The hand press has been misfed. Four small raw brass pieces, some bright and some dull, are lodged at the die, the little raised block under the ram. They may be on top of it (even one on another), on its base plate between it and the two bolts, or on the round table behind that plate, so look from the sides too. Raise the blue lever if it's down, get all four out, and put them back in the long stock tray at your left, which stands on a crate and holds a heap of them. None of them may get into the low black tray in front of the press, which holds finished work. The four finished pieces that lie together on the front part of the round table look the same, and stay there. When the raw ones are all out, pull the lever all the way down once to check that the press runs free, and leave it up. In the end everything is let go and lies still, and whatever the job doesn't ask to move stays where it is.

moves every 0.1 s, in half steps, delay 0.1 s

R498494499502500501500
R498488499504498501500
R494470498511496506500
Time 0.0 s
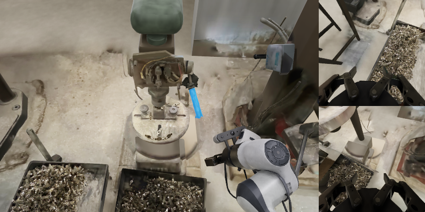C550 R557720364479587545593503536087e635678233 L342726271483589542591498542088e417677140

R491452497516494508500
R487426494525490513500
R485404488532486517500
R486382485540482520500
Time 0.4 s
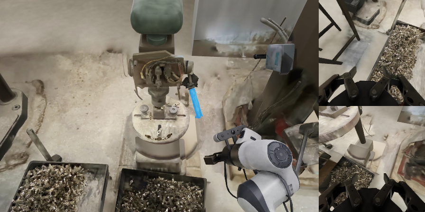C550 R554713365475582551592505539087e637680232 L342726271483589542591498542088e417677140

R486370480545480524500
R486364478547480525500
R487364476547480525500
R488370479547480525500
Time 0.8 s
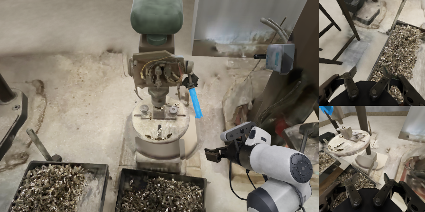C550 R551697364463569563588505546087e642686230 L342726271483589542591498542088e417677140

R488374479547480525500
R489386482543480521500
R491398482540482520500
R494414481535484516500
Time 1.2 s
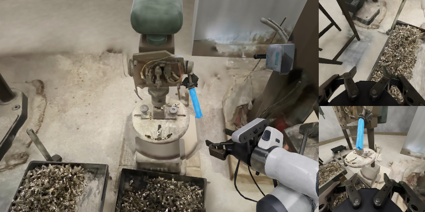C550 R547675363449546572583504556087e647692229 L342726271483589542591498542088e417677140

R496424482531486515500
R500440483526488511500
R501450485522490510500
R505464487516492508500
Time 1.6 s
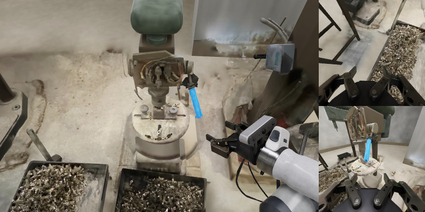C550 R545665362442533574579502561087e650693231 L342726271483589542591498542088e417677140

R506474487515494505500
R508486488509496503500
R510492489508496503500
R512496489506498502500
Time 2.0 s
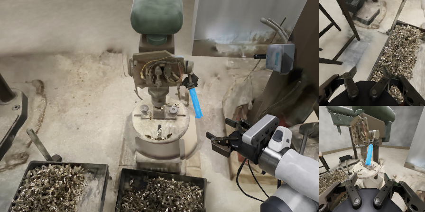C550 R544662362440530575578502562087e651693231 L342726271483589542591498542088e417677140

R512496489506498502500
R510498489506498502500
R510498489506498500500
R510498489506498502500
R510498489506498502500
R510498489506498502500
R510498489506498500500
R510496489506496500500
R510498489506498502500
R510498491
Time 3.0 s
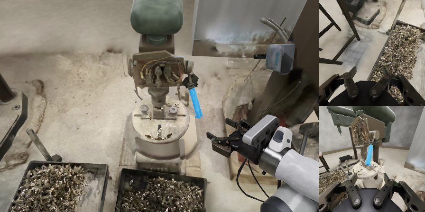C550 R544662362440529575578501562087e651693231 L342726271483589542591498542088e417677140

R509500493
R509500493
R509498493
R509498493
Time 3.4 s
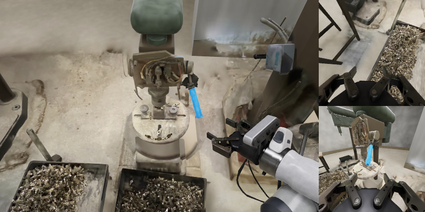C550 R544662361440529575578501562087e651694231 L342726271483589542591498542088e417677140

R509498493
R509498493
R509498493
R507498492
R504500493
R502500494
hold
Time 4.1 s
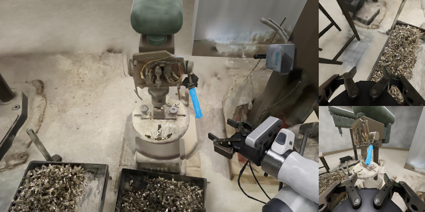C550 R545661361440527575578501563087e652695231 L342726271483589542591498542088e417677140

hold
hold
hold
R497500501501500498490
R496498501501504496490
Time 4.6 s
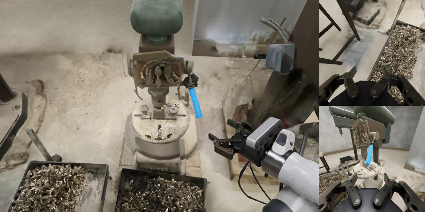C550 R546662360439527575578501563087e652696230 L342726271483589542591498542088e417677140

R491498501504510495490
R487496502507516492500
R482492504511526491500
R480490508514536490500
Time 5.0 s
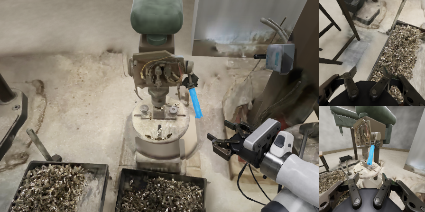C550 R543661359441526576579497562077e649696228 L342726271483589542591498542088e417677140

R478488514517546489500
R475486517517550487500
R477482517519550488500
R478478516519548488500
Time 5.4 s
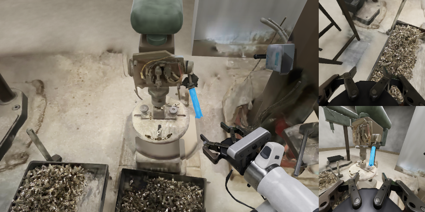C550 R539661359458522588588486545077e634697220 L342726271483589542591498542088e417677140

R479478518516542491500
R481480519513538492500
R482486534510532495500
R483490549508528496500
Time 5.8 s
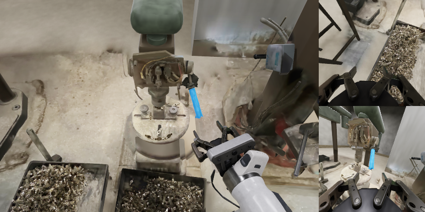C550 R535660361475516595593478529077e617699215 L342726271483589542591498542088e417677140

R484496564505522498500
R480498576502516501500
R476500576499508502500
R469504576497504503500
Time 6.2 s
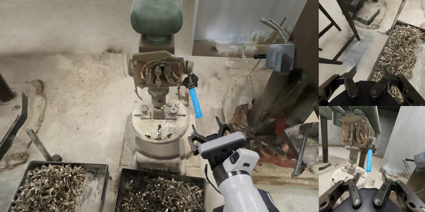C550 R536660367484512598595474519077e606698214 L342726271483589542591498542088e417677140

R468504563494502504500
R467502552494500504500
R470498538496500505500
R473496529496502505500
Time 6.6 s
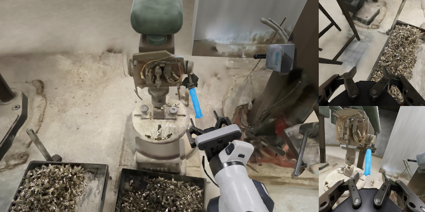C550 R535661373483513598595474519077e602694216 L342726271483589542591498542088e417677140

R477496524496502505500
R478496522496502505500
R480498523496502505500
R480498523496502505500
R480498523496502505500
R480498523496502505500
R480498523496502505500
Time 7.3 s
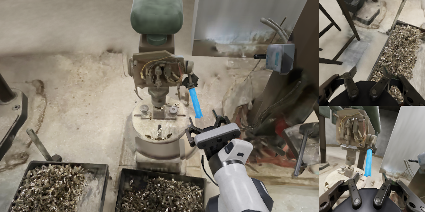C550 R535660373483513598595475520077e601692217 L342726271483589542591498542088e417677140

R481498523
R485498518
R492498512
R494498504
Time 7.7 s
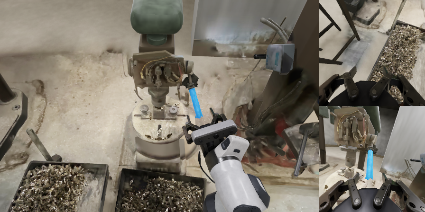C550 R532660376484514598595476519077e600690219 L342726271483589542591498542088e417677140

hold
hold
hold
hold
R501500498500502500460
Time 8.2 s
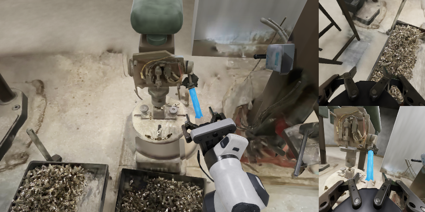C550 R532660376483514598595477520077e599689219 L342726271483589542591498542088e417677140

R501500498500502500460
R503500499501502498460
R503500499501502498460
R504500499500502500460
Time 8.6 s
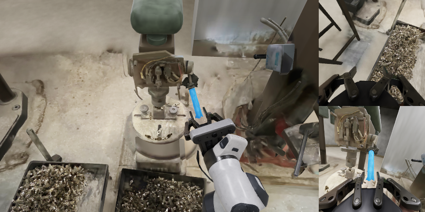C550 R532660376483514598595476520037e599689219 L342726271483589542591498542088e417677140

R504500499500502500463
R504500499500502500477
R503500499500500500478
R503500499500500500478
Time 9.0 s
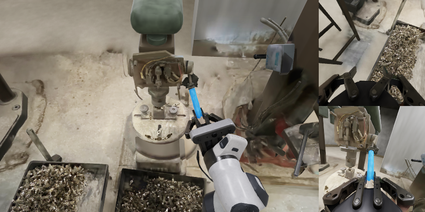C550 R532660376484514598595476519022e600689219 L342726271483589542591498542088e417677140

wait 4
R502494494
R502488488499500502490
R500470475498496506490
R500452462494492511490
R499428449493488514490
R497408442493486521490
R496392444494484523490
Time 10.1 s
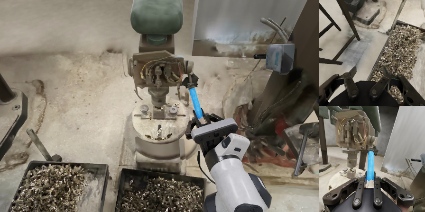C550 R532657373482517597596480521022e603689219 L342726271483589542591498542088e417677140

R498384451494486523490
R498380463494488523490
R500382477494490523490
R499386491494492523490
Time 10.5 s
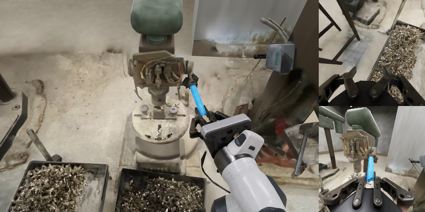C550 R531642365475517595596492527022e610687220 L342726271483589542591498542088e417677140

R499388502494494523490
R501396511493496521490
R502400520493498521490
R502412524493500519490
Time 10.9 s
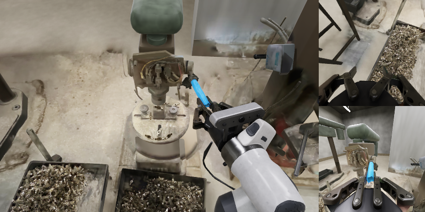C550 R530629364472517594596502529022e610682223 L342726271483589542591498542088e417677140

R503420528494500517490
R502430530497502514490
R503438533498502512490
R503446533499502510490
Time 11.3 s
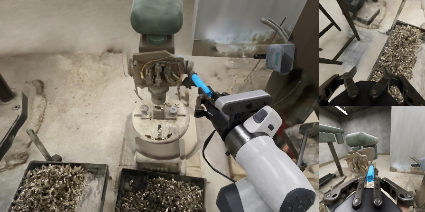C550 R530622365472517594596509527022e608679226 L342726271483589542591498542088e417677140

R502452532497500509490
R502458530497500508490
R502462530497500508490
R502466530496500507490
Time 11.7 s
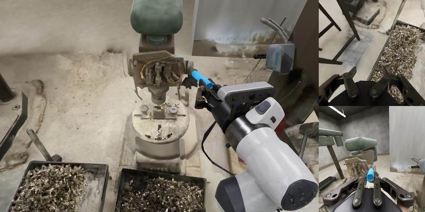C550 R530616367472517595596513526022e606676228 L342726271483589542591498542088e417677140

R503470528496500507490
R503472528496500507490
R502472530496500507490
R502472530496500507490
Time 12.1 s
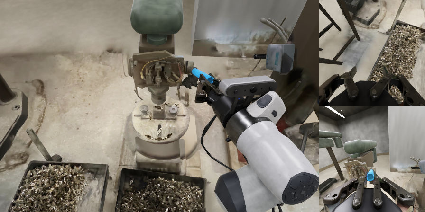C550 R530613369473517595596515525022e604674230 L342726271483589542591498542088e417677140

R502474530496502507490
R502476530496502507490
R502478530496502505490
R503474533497502508490
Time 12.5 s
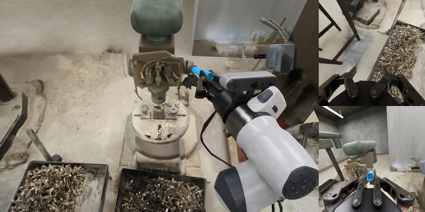C550 R530612370473518595596516524022e603673231 L342726271483589542591498542088e417677140

R503472535497502508490
R503472535499500508490
R503472535499500508490
R503472535500500506490
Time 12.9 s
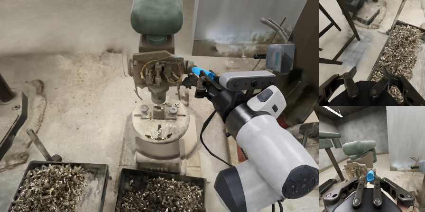C550 R530612370474518595596517523022e603673231 L342726271483589542591498542088e417677140

R503472535500500506490
R503472535500500506490
R503472535500500506490
R503472535500500506490
R503472535500500506490
R503472535500500506533
R503472535500500506533
R503472535500500506533
R502478530500500506525
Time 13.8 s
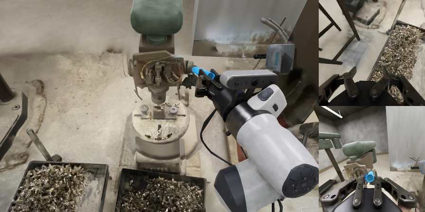C550 R532609372475517595596518522044e602672232 L342726271483589542591498542088e417677140

R495492515497498503512
R491502497
R487508483
R489512477
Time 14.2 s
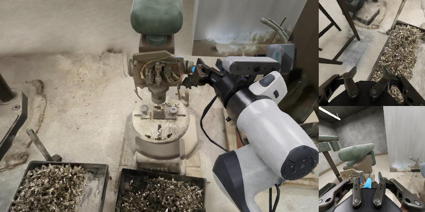C550 R532607377475517595596520521056e600669235 L342726271483589542591498542088e417677140

R491514478
R491516478
R491516478
R490516480
R493516472
R495516465
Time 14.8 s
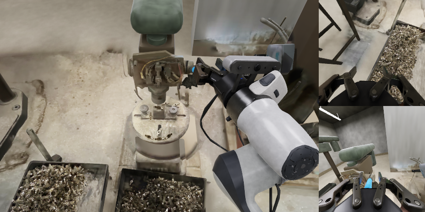C550 R532606377475517595595520522056e600669235 L342726271483589542591498542088e417677140

R503516442
R508516420
R516520398
R525522384
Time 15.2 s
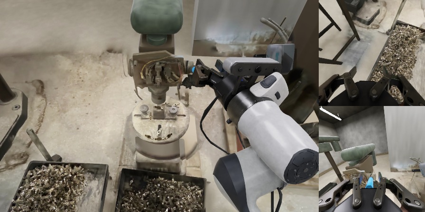C550 R531605372474517595595520522056e601671234 L342726271483589542591498542088e417677140

R523538396495498496484
R519558414494500494484
R507588449488502492484
R495610479485504488500
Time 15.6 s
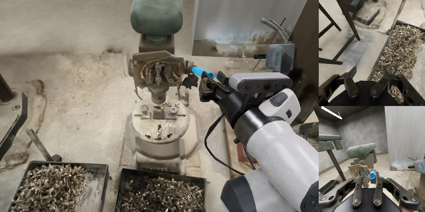C550 R532607360475520595596518522040e603675229 L342726271483589542591498542088e417677140

R478636503482504485500
R465652515478506484500
R461662522477508481500
R459662528477508481500
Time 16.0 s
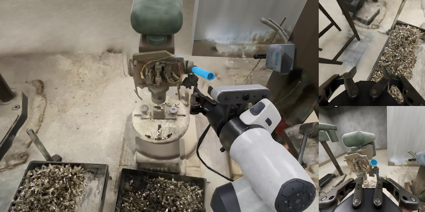C550 R526626363478531592597513519040e602676228 L342726271483589542591498542088e417677140

R457658534477508481500
R455656537477508481500
R447648537476510483500
R440640532477510486500
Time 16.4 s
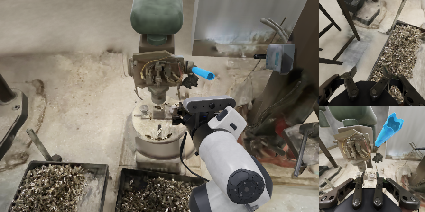C550 R519645369485542589599506514040e598675229 L342726271483589542591498542088e417677140

R431628529479512488500
R424616525480512491500
R416600522481512493500
R409590519482514496500
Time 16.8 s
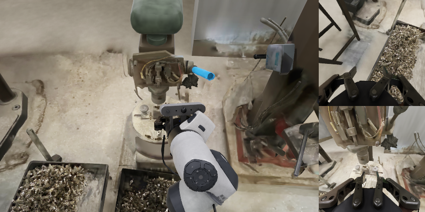C550 R507666376493553585600502507040e588672236 L342726271483589542591498542088e417677140

R409580517482512496500
R414576517482512496500
R433568521486510497500
R451562525490508499500
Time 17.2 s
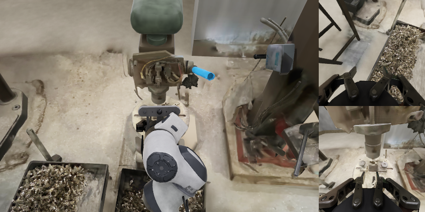C550 R494678381499559581600501501040e578669243 L342726271483589542591498542088e417677140

R473552524492504497500
R487546521
R492534512
R492528504
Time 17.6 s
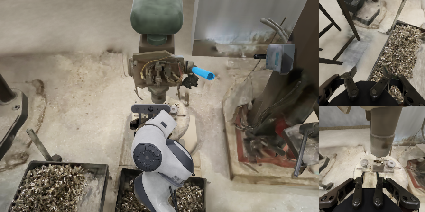C550 R491684387501562579600501498040e573668249 L342726271483589542591498542088e417677140

R493520496
R495516490
R496514488
R496512486
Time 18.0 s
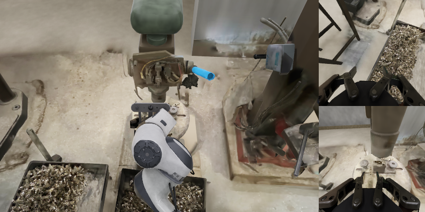C550 R490685387500562578600501499040e573667250 L342726271483589542591498542088e417677140

R496512486
R496512486
R496512486
R496512486
R498512489
R501508490
R504504493
R506502494
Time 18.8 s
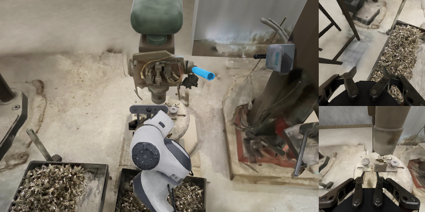C550 R489687387500562578600500499040e572667250 L342726271483589542591498542088e417677140

R508502494
R508502494
R508502494
R508502494
R508502494
R508502494
R508502496
R507498498
R509496499
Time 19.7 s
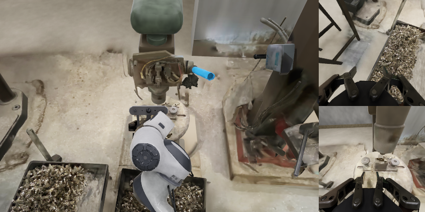C550 R489687386500563578600500500040e573668249 L342726271483589542591498542088e417677140

R508494501
R508494501
R508494501
R508494501
R508494501
R508494501
R509494499
R507496498
R503498499
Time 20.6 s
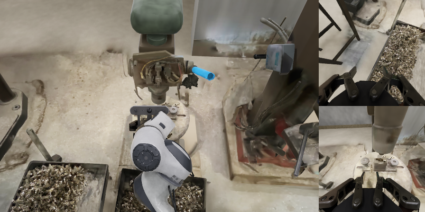C550 R490687386500562578600500499040e573668249 L342726271483589542591498542088e417677140

hold
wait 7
R501508511
R502514520
R502516524
